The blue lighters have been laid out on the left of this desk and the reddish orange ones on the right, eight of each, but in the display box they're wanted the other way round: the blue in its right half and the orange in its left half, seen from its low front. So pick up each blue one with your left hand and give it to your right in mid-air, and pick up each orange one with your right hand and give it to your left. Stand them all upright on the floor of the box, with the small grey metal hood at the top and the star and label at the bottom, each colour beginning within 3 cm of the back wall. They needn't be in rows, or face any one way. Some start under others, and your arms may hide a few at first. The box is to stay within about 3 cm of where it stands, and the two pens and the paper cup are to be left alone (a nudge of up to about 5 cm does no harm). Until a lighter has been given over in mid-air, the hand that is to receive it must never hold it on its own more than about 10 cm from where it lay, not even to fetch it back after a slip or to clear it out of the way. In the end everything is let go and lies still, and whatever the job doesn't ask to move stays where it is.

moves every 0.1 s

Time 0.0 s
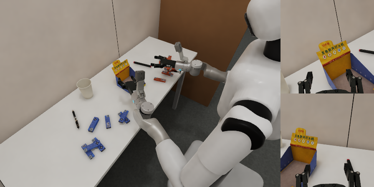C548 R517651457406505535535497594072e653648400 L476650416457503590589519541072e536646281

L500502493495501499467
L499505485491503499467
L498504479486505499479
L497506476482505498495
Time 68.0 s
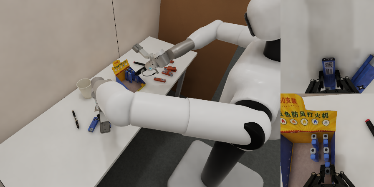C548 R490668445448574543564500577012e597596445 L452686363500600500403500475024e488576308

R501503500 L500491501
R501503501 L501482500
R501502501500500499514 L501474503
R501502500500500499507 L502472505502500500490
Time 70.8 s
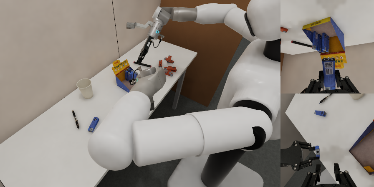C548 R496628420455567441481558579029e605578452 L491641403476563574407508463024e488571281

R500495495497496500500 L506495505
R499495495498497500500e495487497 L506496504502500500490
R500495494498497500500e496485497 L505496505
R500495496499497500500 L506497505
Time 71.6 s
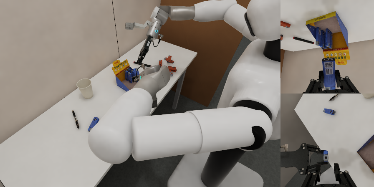C548 R496625416459564435477562575029e603573450 L494639406476561575408509463025e488571284

hold
R500498499
R499498499
R499498499
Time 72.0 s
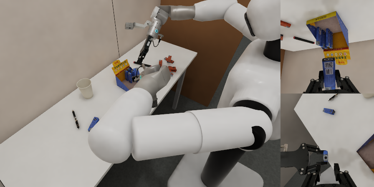C548 R496625416459564435476562575029e603573450 L494639406476561575407509463025e488571284

hold
hold
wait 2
R498503496
R495506492500499500500
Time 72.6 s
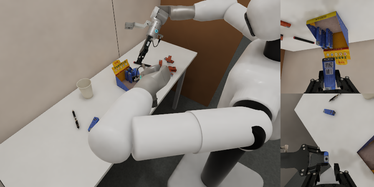C548 R495625415459564435476562575029e602573450 L494639406476561575407509463025e488571284

R493511488
R492513487
R494512489
R494509491e492498495
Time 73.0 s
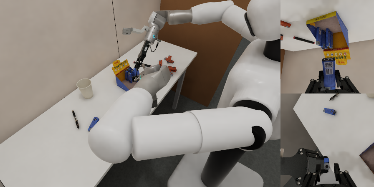C548 R492630411459563434476562575029e599574448 L494639406476561575407509463025e488571284

R495505493e493495495
R498506497
R499503500500500500471
R500502500500500500471
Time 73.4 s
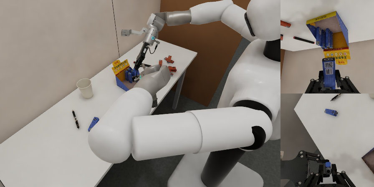C548 R491631409459563434475562575014e597573447 L494639406476561575407509463025e488571284

R500502501500500499483
R501501499500500499489
R501501499500500500489
R501501500500500500489
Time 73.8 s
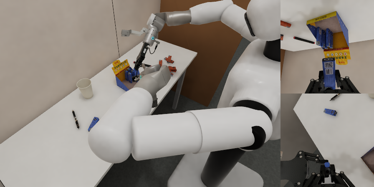C548 R491631409459564434476562575012e597573447 L494639406476561575407509463025e488571284

L500500500500500500516
L500500499500500500516
L502494492500500500513
Re498493498 L505489486
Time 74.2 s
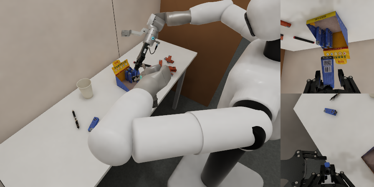C548 R492631409460563434476562574012e597573447 L494638404476561575407509463039e488570282

R498499503e496492497 L499490478499501500500
R497498508 L492492473498502500500
R497499510501502500490 L481501474496503500500
R498502510502503500490 L475508478494504500500
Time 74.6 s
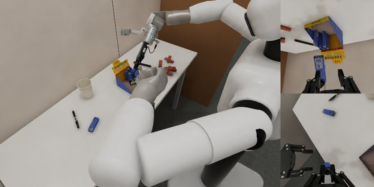C548 R491631411459564435477561576012e597571447 L490636394479565573406507467039e491570271

R499504510504506500490 L470513480491504500500
R499504510506508500490 L469514481490506500500
R500501508507510500490 L469513482490506501500
R499499506507512501490 L468514482489505501500
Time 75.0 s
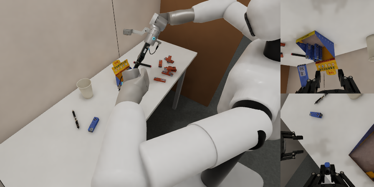C548 R491635416452571448489554584012e601570449 L478642387485575565403502475039e492569268

R500499506508512501490 L470514483489506500500
R500500505508511501490 L470514483489507500500e497502506
R499499505508511501490 L470515482489506500500e497502508
R499501506508512501490 L472515484490506499500
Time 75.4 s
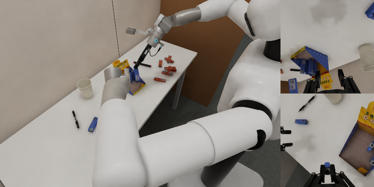C548 R490636420444576467504542591012e606568451 L466648380491584554401499486039e491568271

R500502506509513500490 L472515483489506500500
R502505507509513500490 L470515482489506500500
R502506507508512500490e502510503 L471514483489507500500
R503507508508512499490e500515503 L470515482489506500500
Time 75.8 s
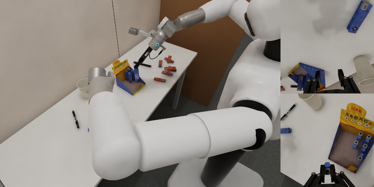C548 R491638424440579489522529593012e607569451 L455654372496591541400497497039e490566279

R500503504507512500490 L470514483489506501500
R500503503507512500490 L470515482489506501500
R500504503508512500490e491513498 L472515483489507500500
R501505504508512500490e490519498 L474516483489506500500
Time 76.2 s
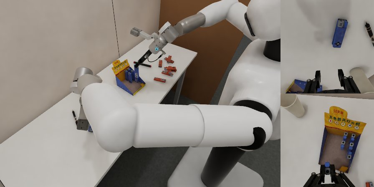C548 R491640428440580511539516591012e604572451 L443659366499596527400497507039e488564289

R499503498503507500490 L483511489493503500500e497510514
R499502499503507500490 L487510490493504500500e497512513
R500502505506510501490 L488510492493505499500
R501504502504507500490e493517497 L490508495494504500500
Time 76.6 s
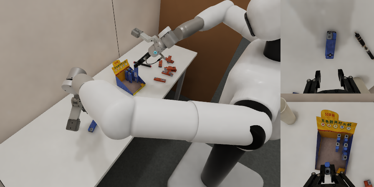C548 R491641429442578524549510587012e600576449 L437663362500599517401497514039e487567297

R502507503504507499490e492520497 L492509494493503500500
R500505503504508500490 L493510494492504500500
R499503501504507500490 L494509495493504500500
R500504503503506500490 L497509497494503500500e500510512
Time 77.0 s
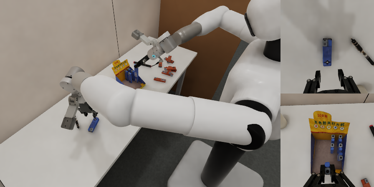C548 R491642431445576535558505582012e597581447 L434666360500600507402498520039e488569304

R502506505503506499490 L499509498495503500500e500509510
R503507506504506499490 L503509501497503499500
R502507505503504499490 L501508500497502500500
R502508506502503499490 L501509499497501500500
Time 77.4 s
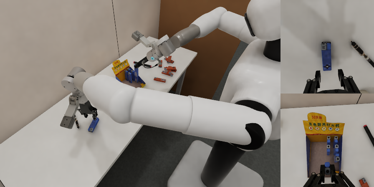C548 R491643433447574542563501578012e594581446 L433668360500600502403499523039e488572307

R502506505 L502506499
R502504502 L502503499
R502503501
R502503501
R502503501
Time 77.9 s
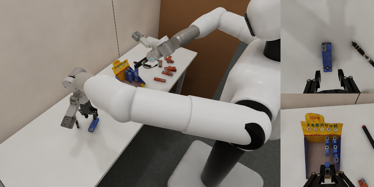C548 R491644434448574543564500577012e594582445 L434669360500600501403500523039e488572308

R502503501
hold
hold
hold
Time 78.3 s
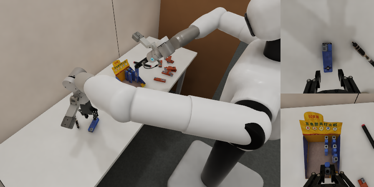C548 R491645434448574543564500577012e594582445 L434669360500600501403500524039e488573309

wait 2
R496506503 L500507500
R492513506 L500514500
R490522509 L500520500
R489528509 L501523501
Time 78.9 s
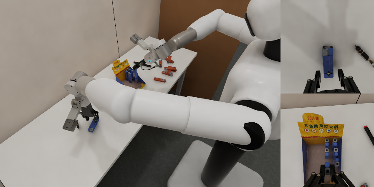C548 R488650437448574543564500577012e592584444 L434676359500600501403500524039e488576310

R492531507 L501521501
R495533505 L500518501
R498532503 L499511502
R499530502 L500507501
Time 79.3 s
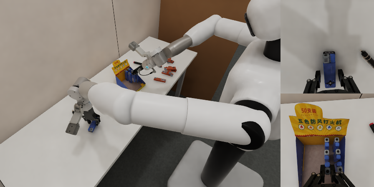C548 R485662439448574543564500577012e590589442 L434682359500600500403500524039e488580311

R500522500 L499503502500500500461
R500515500 L499501502500500500461
R500509499 L499500501500500500474
R500507499 L499500500501500500476
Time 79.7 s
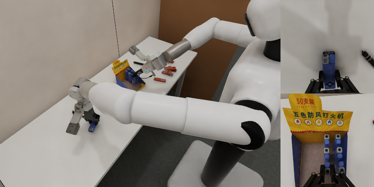C548 R485667439448574543564500577012e589592441 L434683359500600500403500524024e489581312

R500504499 L499500500501500500476
R500503500 L500500500500500500476
L500492500
L500483500
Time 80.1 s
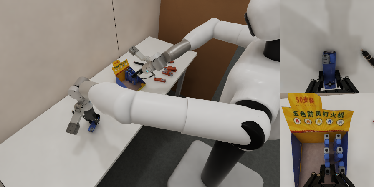C548 R485668439448574543564500577012e589592441 L435681359501600500403501524024e488580311

R500501499500500500514 L500476502502496500490
R500501499500500500507 L501474503504492500490
R500501499499500500505 L506476508506487499490
L511479513507483498490
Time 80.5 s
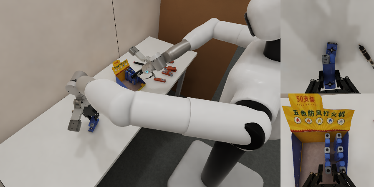C548 R485668439448574543564500577019e589592441 L436672361501600506400501509025e487575306

R501493500 L514483516507482497490
R501486499 L516485516507482497490
R500479499 L517487517507482497490
R499477498 L518488517507482496490
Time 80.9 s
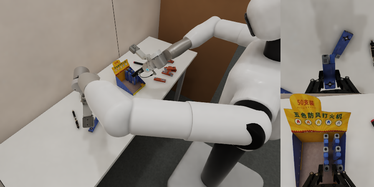C548 R487664439449575543564500577019e590590442 L443667367502599515402505481025e487574300

R500477496499500502511 L519490518506482494490
R500478494499501504511 L518491517506482494490
R502479492497502507507 L518491517506483494490
R503480490496502509500 L519491516506483493490e500501494
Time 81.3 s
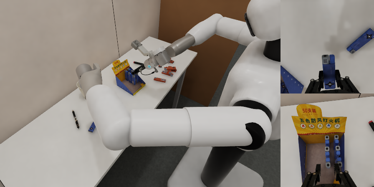C548 R488657436445572542565505575029e593588444 L451664375506597525411517457025e486579296

R504481490496502510500 L518491517505483492490e500494498
R505482488495502511500 L515490514503482493490
R506485487494503512500 L514490514502483492490
R506486486494503512500 L515491514502484491490
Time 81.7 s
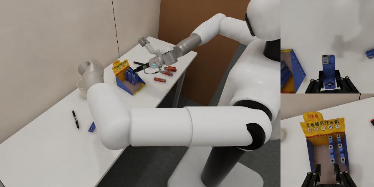C548 R490651432436565540566521572029e598590447 L458660381512594532429530437025e486577295

R507487485494502511500 L514491515502483492490
R507486485494503511500 L516491515501484491490e501485504
R507487485494503512500 L516490514501485490490e501486506
R507487485495503512500 L514489513500484491490
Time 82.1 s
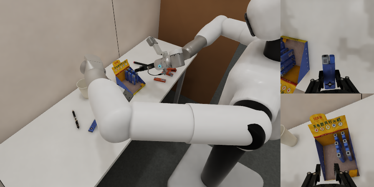C548 R493646427427557539565537567029e602592449 L466656388517591537452541422025e487573297

R507488486495503511500e505501502 L515489514499484490490
R507489485494502511500e504501502 L517489515499485489490
R508490486495502511500 L515489515499485489490
R509491486495503511500 L515488514498485488490
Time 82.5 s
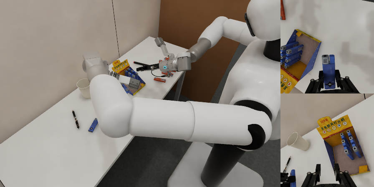C548 R496641422420546538560553561029e604594450 L473652394524588540479545413025e487571299

R510492485495503510500 L516488515498486488490
R510492485495502510500 L514487515498486488490
R509492485495502511500 L515486515497486488490
R509493486495503510500 L515486515497486488490
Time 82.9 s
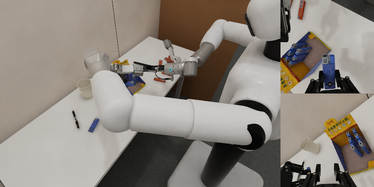C548 R499636417415535539552566554029e604597449 L480647400531585543507543410025e487570302

R509494485494503510500 L515485516497486488490
R508493485495502509500 L514486515497487488490
R506498490497501505500 L509491510498493492490
R505497491498500503500e507522496 L507493507498494494490
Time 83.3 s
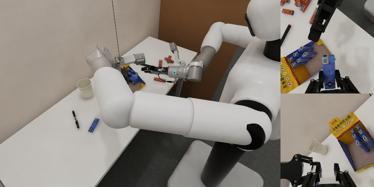C548 R502633412413528540546574549029e603600447 L484643405537582544527536411025e488570304

R505496492498500503500e510527495 L507493508497493493490
R505496494497502503500 L509492508498494494490
R503495495498502503500 L506494507499495495490
R501495495498500503500e508519495 L504495504499497497490
